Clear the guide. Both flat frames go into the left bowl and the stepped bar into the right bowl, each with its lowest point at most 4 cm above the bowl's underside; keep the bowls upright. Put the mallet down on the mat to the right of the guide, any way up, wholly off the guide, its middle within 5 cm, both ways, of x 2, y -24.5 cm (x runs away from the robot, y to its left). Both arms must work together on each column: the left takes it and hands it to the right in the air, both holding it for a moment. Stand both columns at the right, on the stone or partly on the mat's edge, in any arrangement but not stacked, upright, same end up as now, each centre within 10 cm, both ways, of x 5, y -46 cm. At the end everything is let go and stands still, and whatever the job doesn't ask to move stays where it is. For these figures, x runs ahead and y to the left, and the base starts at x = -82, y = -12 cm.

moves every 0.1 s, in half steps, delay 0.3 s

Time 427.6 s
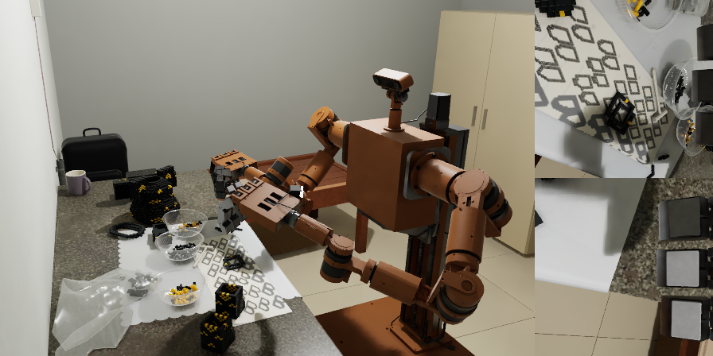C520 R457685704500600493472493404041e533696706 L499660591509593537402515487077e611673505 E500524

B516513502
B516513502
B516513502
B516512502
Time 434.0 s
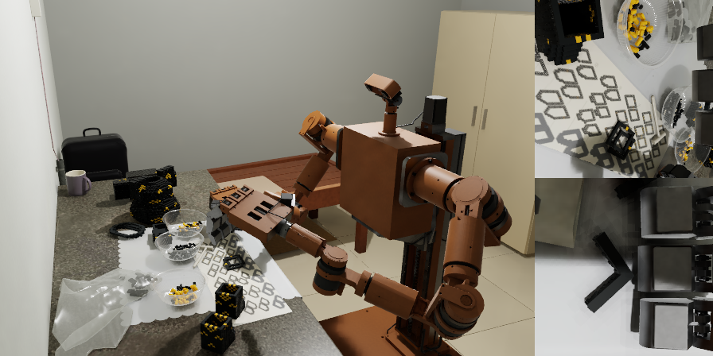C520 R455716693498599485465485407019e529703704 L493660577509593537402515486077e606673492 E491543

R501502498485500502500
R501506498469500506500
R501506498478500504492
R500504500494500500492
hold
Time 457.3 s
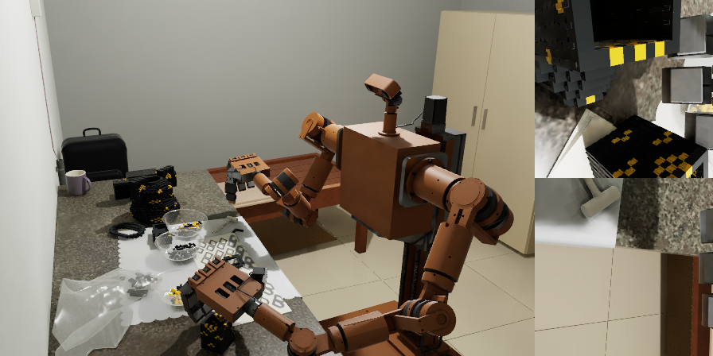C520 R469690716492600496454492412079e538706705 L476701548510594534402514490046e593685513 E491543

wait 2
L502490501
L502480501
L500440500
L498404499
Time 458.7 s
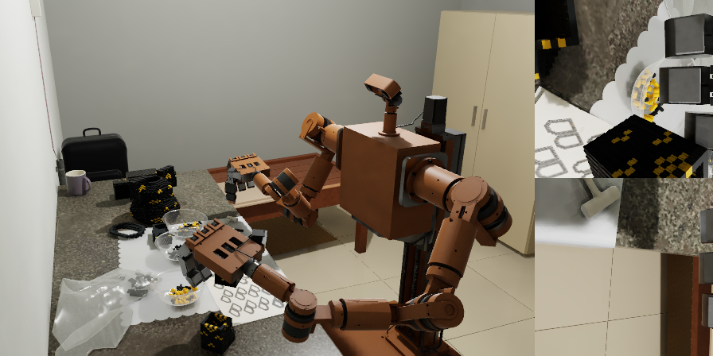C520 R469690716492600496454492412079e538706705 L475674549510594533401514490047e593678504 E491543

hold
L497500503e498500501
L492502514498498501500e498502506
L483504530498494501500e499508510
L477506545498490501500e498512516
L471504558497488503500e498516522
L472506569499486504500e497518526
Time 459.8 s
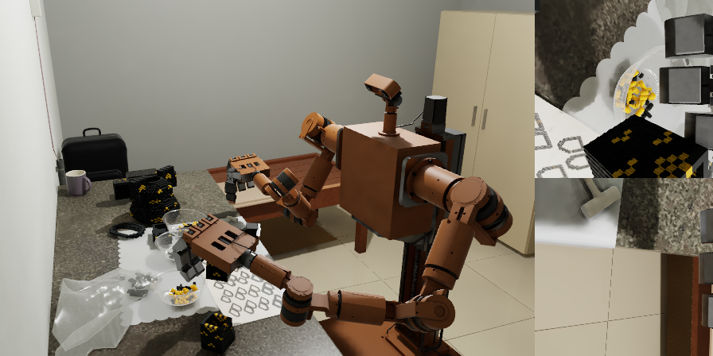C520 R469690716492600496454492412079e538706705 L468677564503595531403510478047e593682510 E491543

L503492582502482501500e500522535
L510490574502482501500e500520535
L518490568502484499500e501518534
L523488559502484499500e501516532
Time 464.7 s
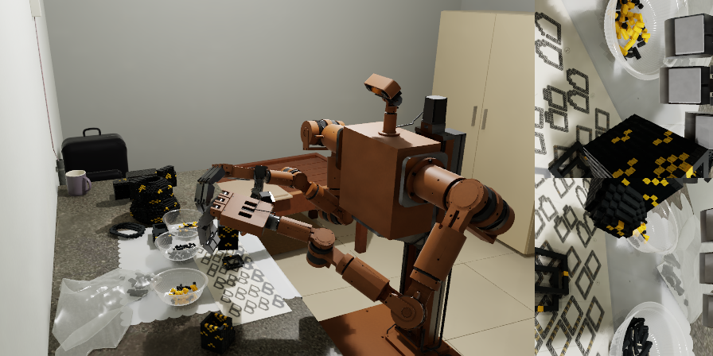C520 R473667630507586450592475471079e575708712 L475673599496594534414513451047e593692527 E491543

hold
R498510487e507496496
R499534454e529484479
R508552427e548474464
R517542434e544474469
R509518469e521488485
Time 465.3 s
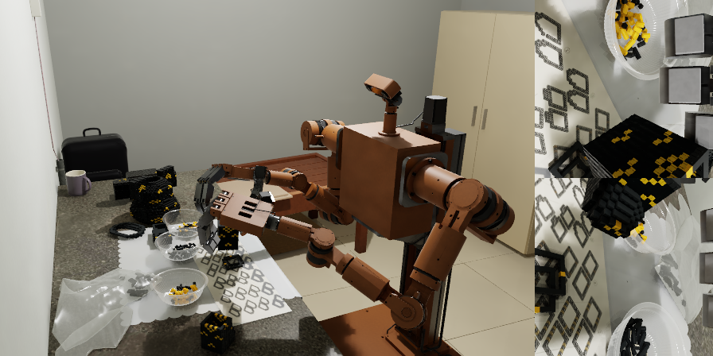C520 R472670627506587450592476470079e577706710 L475673599496594534414513451047e593692527 E491543

R502504494
hold
hold
hold
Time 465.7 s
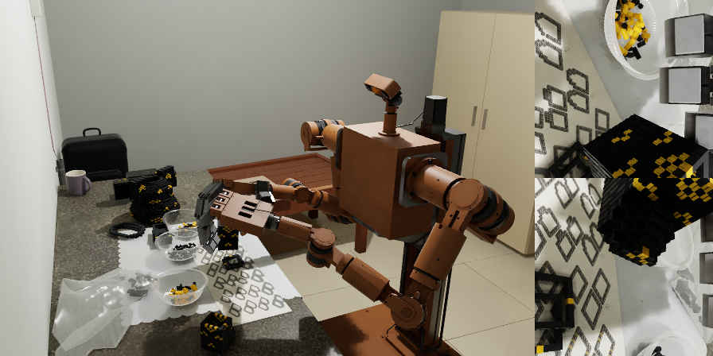C520 R475675618507586450592475471079e583703706 L475673599496594534414513451047e593692527 E491543

R494494498500500500487
R488490497500500500487
R490492499500500500483
R498496499499498502480e488504505
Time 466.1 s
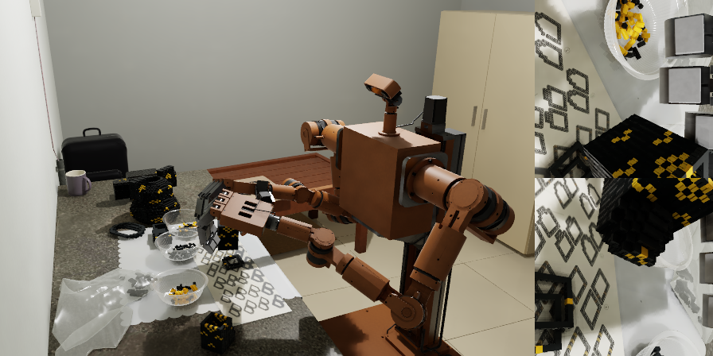C520 R474675618507587450592476470072e583703706 L475672600496594534414514451047e593692527 E491543

hold
hold
hold
hold
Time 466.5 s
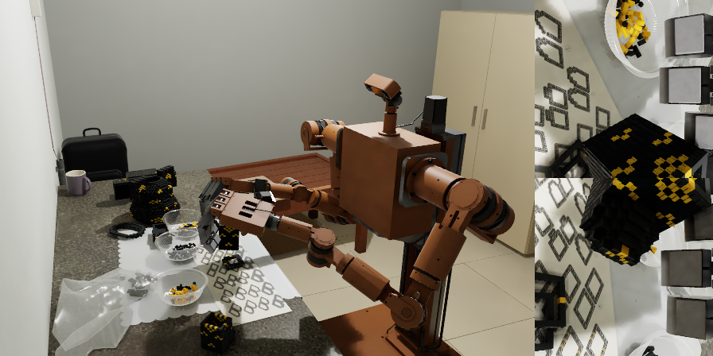C520 R473674618507586450593476471047e580704706 L475672600496594534414514452047e593692527 E491543

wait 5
L504500499500498500534
L508500500500498500534
L506500502500500500510
hold
L501488488
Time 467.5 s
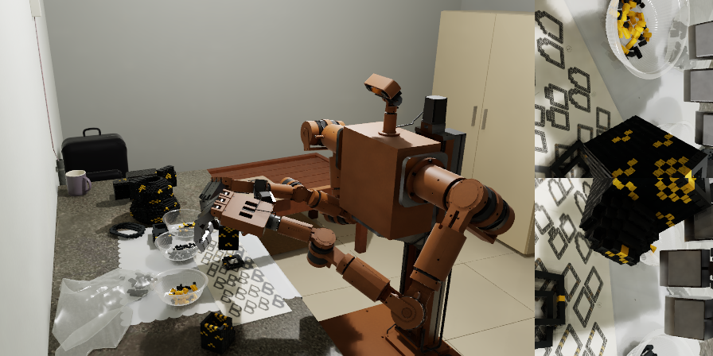C520 R473674618506587451593477471047e580704706 L475672600495594534414514451082e594693527 E491543

L503474476
L506452452
L508434436
L508428427500500500495
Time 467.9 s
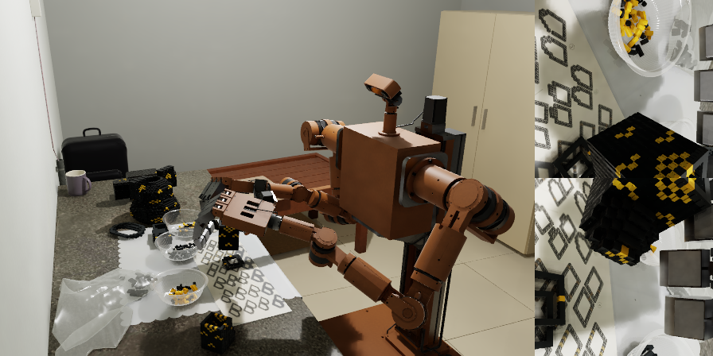C520 R473674618506587450593476471047e580704706 L476671598496594535414515451080e593690523 E491543

L508428427500500500495
L506458458e500436435
L501486488e498466470
hold
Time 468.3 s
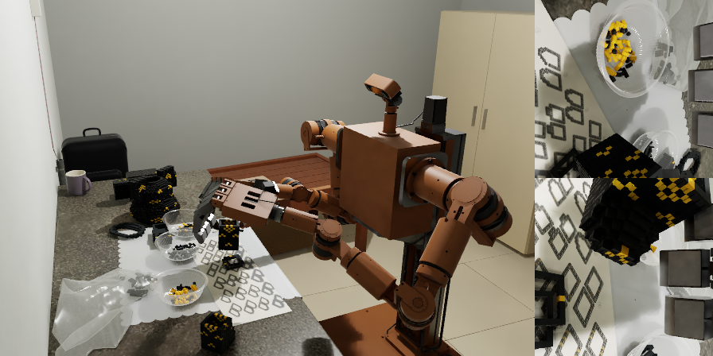C520 R473674618506587450593476471047e580704706 L478656584496594535414514451076e592680509 E491543

hold
hold
hold
R499500502e503498497
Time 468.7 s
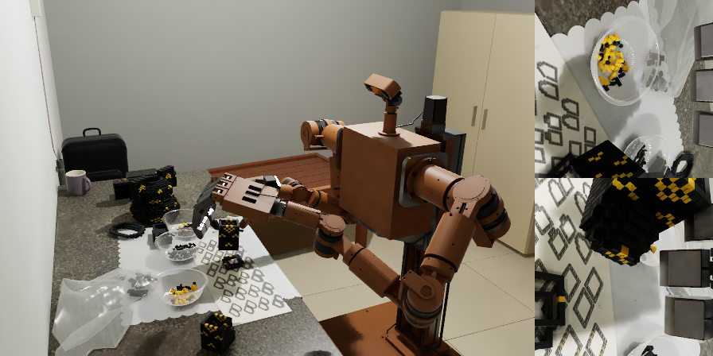C520 R473674618506587450593476471047e580704706 L478654582495594535414514451075e592673503 E491543

R499502504e501500502
R500504506e501504513
R500510515501498502500e500508521
R498514520500498506500e499510531
R499512525498498506500e500512537
R499516531500498506500e500512544
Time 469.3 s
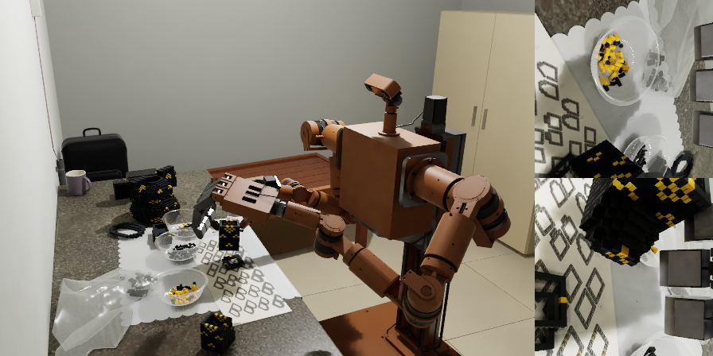C520 R473675618507587450593477472047e580705708 L478654582495594535414514451075e592673503 E491543

R498514537498498506500e498512549
R498514543498498508500e498512556
R496514551498498508500e500510565
R496512557498500508500e499508568
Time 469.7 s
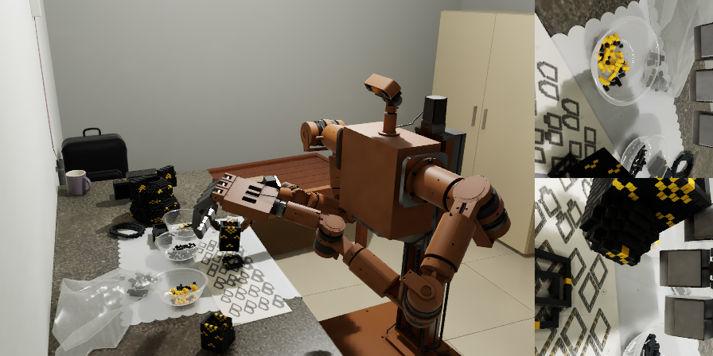C520 R473678624504586450595481474047e580708718 L478654582495594535414514451075e592673503 E491543

R494510565498500508500e502504573
R492508573499502510500e500502579
R490506578498504508500e499498583
R488500584494506507500e495494588
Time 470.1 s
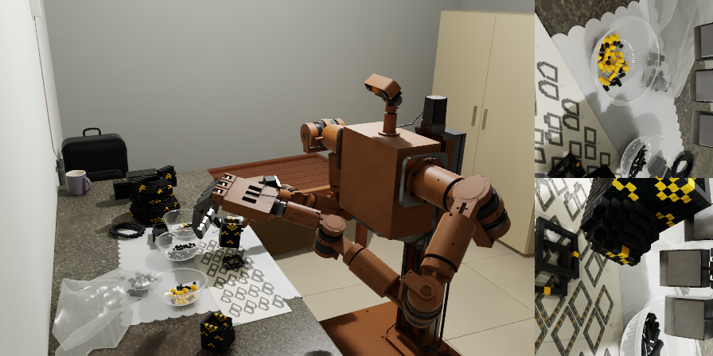C520 R473680636500585447596485475047e580709731 L478654582495594535414514451075e592673503 E491543

R488492592489506503500e493490598
R484490597491506502500e495482596
R480490598493508502500e494476592
R476488603495512503500e494472592
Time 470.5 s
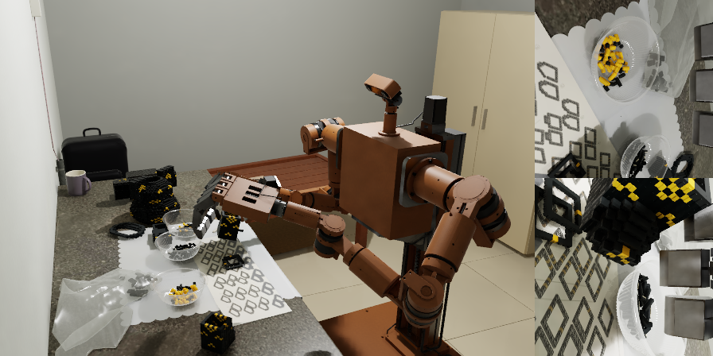C520 R470681653492584446595491471047e579708749 L478654582495594535414514451075e592673503 E491543

R474486605494512500500e492466591
R471484606492512500500e491460589
R469484608494514498500e489456586
R467486607497516495500e486452583
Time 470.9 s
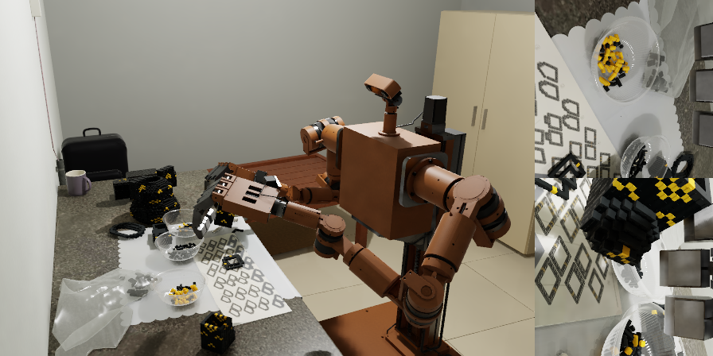C520 R466679671488581443594490466047e578704765 L478654582495594535414514451075e592673503 E491543

R464488604496518493500e483448579
R463490600496518493500e481446574
R464492596498516491500e480442569
R464496594499516489500e480442563
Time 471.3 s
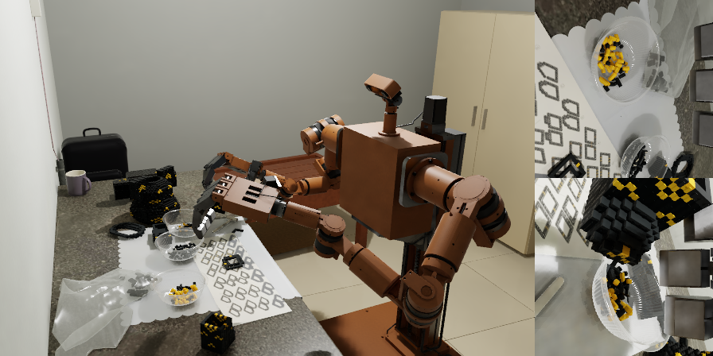C520 R460676692483580442589488457047e575695783 L478654582495594535414514451075e592673503 E491543

R464500587500518487500e478442556
R466504582501518488500e475444551
R468506576502516486500e476444545
R469508570504514487500e476446539
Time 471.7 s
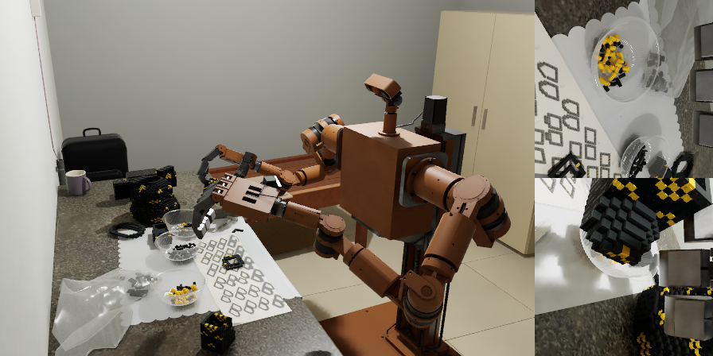C520 R451675714481581444581480445047e571682798 L478654582495594535414514451075e592673503 E491543

R474510561504514487500e477448535
R478512556504514487500e477454529
R482514549502512486500e481458524
R484514541503510488500e482462520
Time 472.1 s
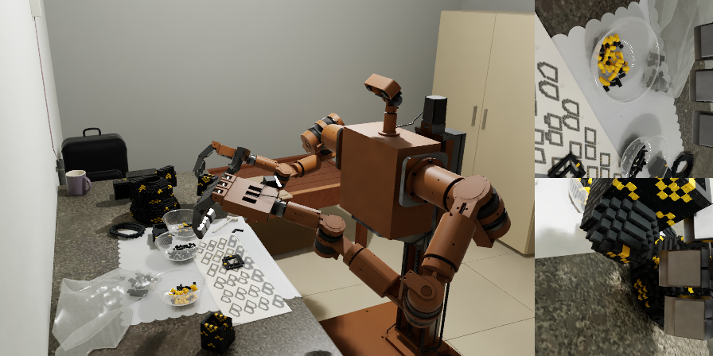C520 R446676727483583447574475438047e566673806 L478654582495594535414514451075e592673503 E491543

R486512533505508491500e483468516
R490510528504506493500e488474511
R494508521502506494500e491482508
R496506513501504496500e494490505
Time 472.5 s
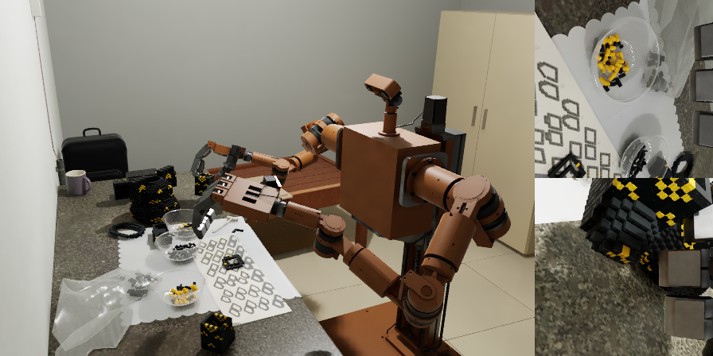C520 R442678736486585450566470431047e562664810 L478654582495594535414514451075e592673503 E491543

R498504508e499496502
hold
hold
hold
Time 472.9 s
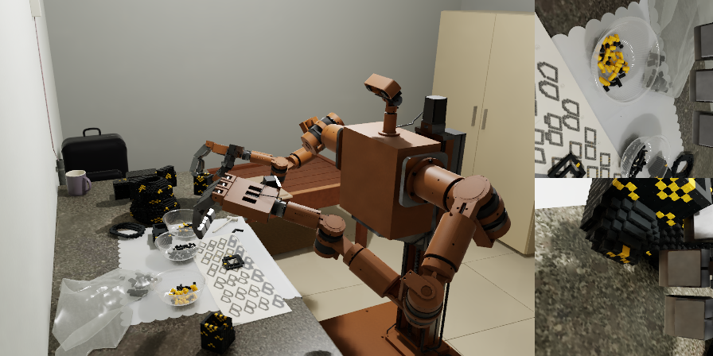C520 R441679739487586451564469430047e560661812 L478654582495594535414514451075e592673503 E491543

hold
hold
R498522506e503510497
R495576511500502500500e513538485
R499620504e516560473
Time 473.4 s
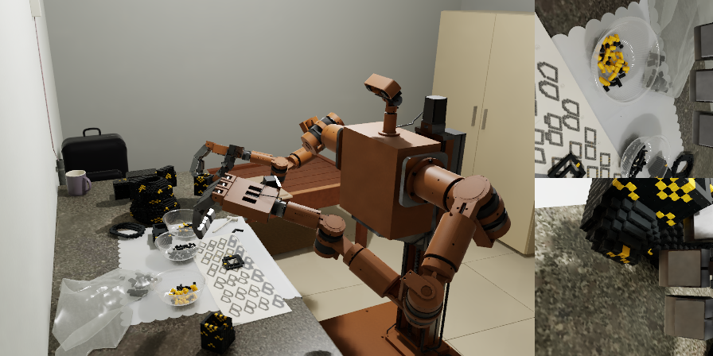C520 R441679739487586451564469430047e561663811 L478654582495594535414514451075e592673503 E491543

R505606491502500499500e512552474
R505546491e504524487
R501508496
hold
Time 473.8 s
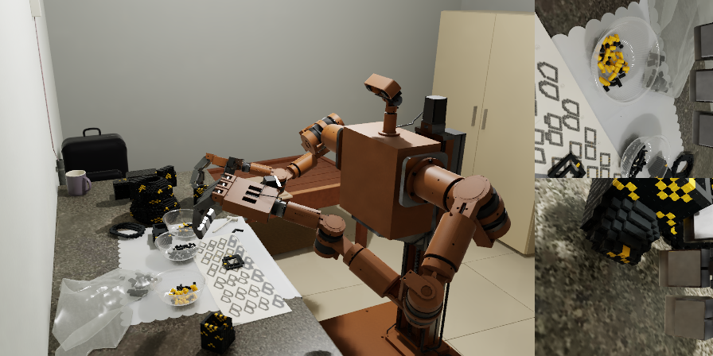C520 R441699740488586451563469429047e562669809 L478654582495594535414514451075e592673503 E491543

hold
hold
hold
R500502500
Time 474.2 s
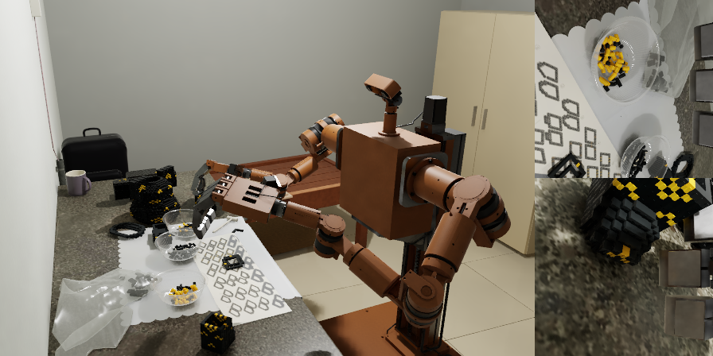C520 R441700739487586451563469429047e563671807 L478654582495594535414514451075e592673503 E491543

R500504500
R500504500
R500504500
R500504500
R500504500
R500506500
R500506500
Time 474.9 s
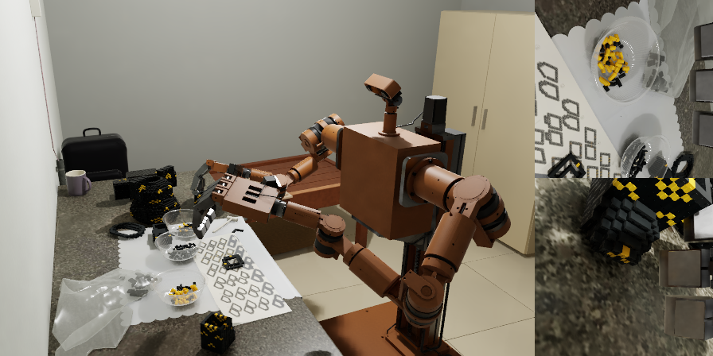C520 R441700739487586451564470429047e563672807 L478654582495594535414514451075e592673503 E491543

R500506500
hold
R500504500
R500506500
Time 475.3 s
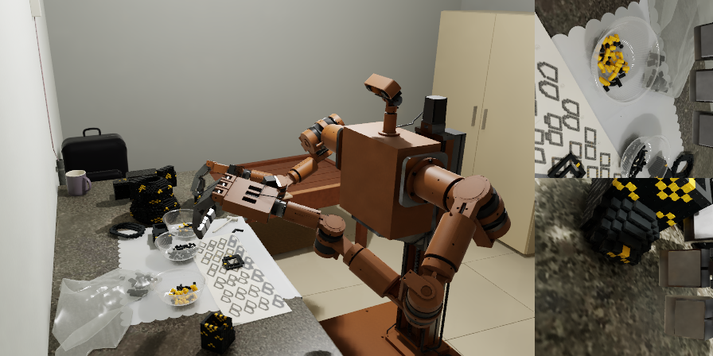C520 R441701740487586451563470429047e563672807 L478654582495594535414514451075e592673503 E491543

R500506500
R500500500
R500500500
hold
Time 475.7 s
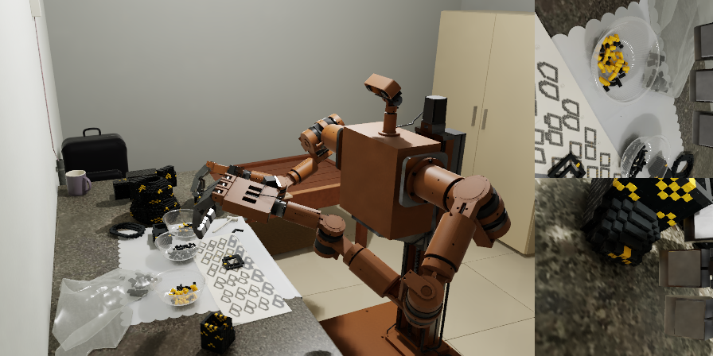C520 R441701739487586451564469429047e563672807 L478654582495594535414514451075e592673503 E491543

hold
R504500499500500500533
R507500496500500500533
R504500499500500500511
hold
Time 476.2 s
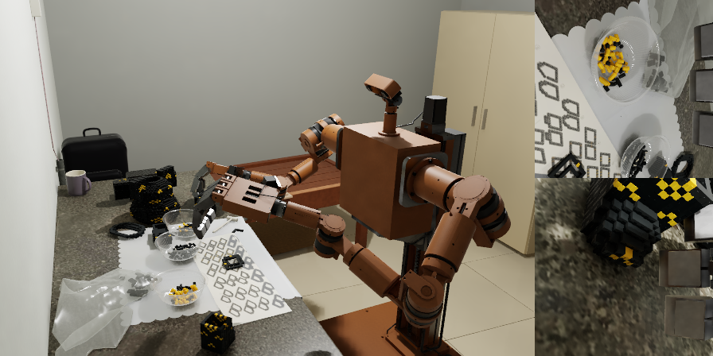C520 R441702740487586451563469429068e563673806 L478654582495594535414514451075e592673503 E491543

R500480500
R500460500
R501440498
R500428500
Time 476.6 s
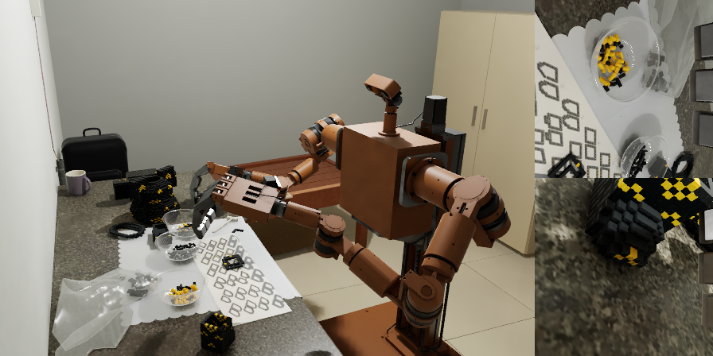C520 R442701739488586451564469429079e563671807 L478654582495594535414514451075e592673503 E491543

R500422500
R500424500
R500456500
R500488500
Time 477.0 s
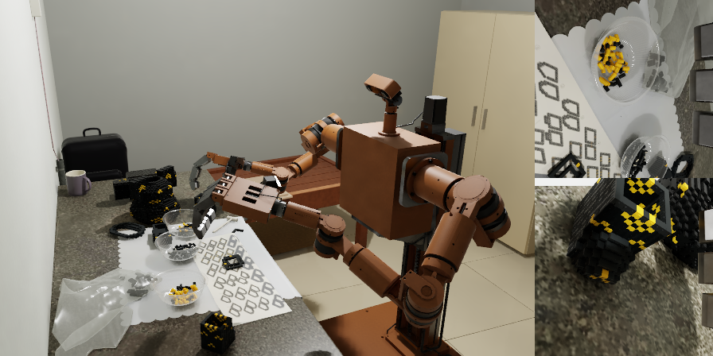C520 R442687739487586451564469429079e562666810 L478654582495594535414514451075e592673503 E491543

hold
hold
hold
hold
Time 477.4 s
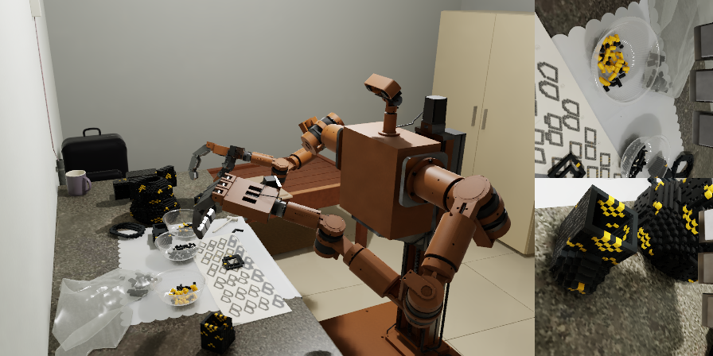C520 R442680739486586451564470429079e560661812 L478654582495594535414514451075e592674503 E491543

hold
L495504490500494500500e499502504
L477516466498482499500e499512512
L459530432497466497500e497522524
L451544403499452496500e498532535
L456550379499440498500e500540544
L470556366496432499500e502544551
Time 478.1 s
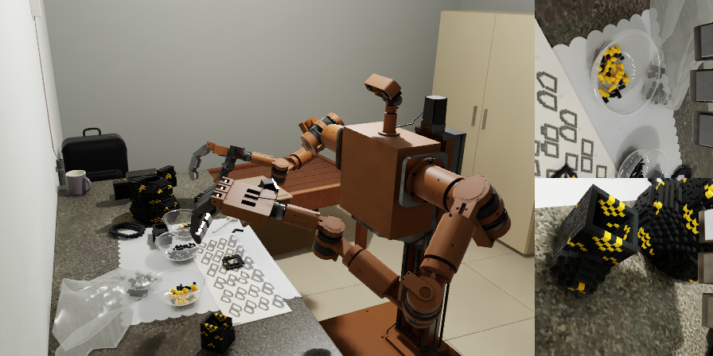C520 R442680739486586451564470429079e560661812 L475656577493594533419514443075e592675505 E491543

L492552364498430499500e503544555
L515548369498432501500e505540554
L533542385499438504500e508536550
L543534408499448504500e509532546
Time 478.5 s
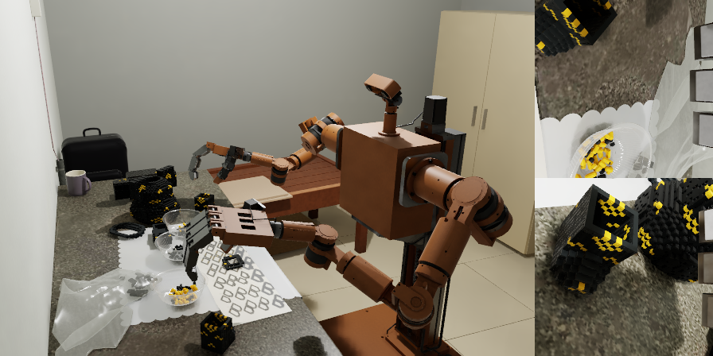C520 R442680739486586451564470429079e560661812 L467668547480595524457513411075e592684515 E491543

L540524435499460502500e506522537
L527514464499476502500e502512523
L510504488499490502500e502504509
hold
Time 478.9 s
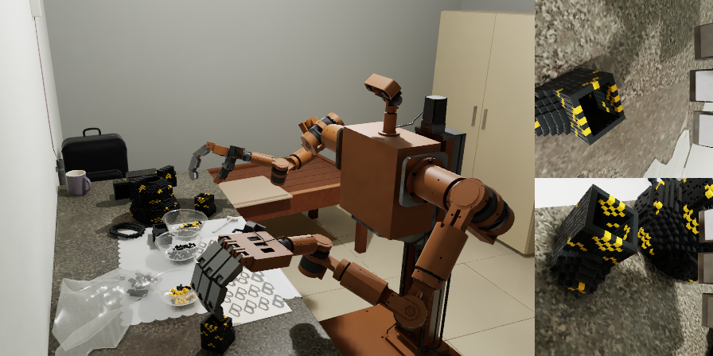C520 R442680739486586451564470429079e560661812 L474675529471595514491512401075e593690523 E491543

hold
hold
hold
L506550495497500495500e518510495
